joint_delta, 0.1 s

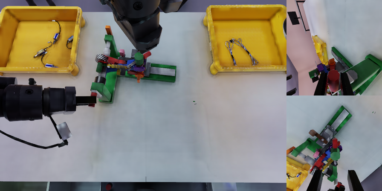R joints -104 -30 65 -77 -82 94 37, 386 18 262, 0 -1 -100, -83 -56 0, 40. L joints -11 67 -25 -106 127 42 -74, 262 155 150, 16 -86 -48, 7 49 -87, 18. Camera 143 3 602, 29 0 -96, 1 -100 0

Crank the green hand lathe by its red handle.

R500500500500500500500501 L493508497506503505473482
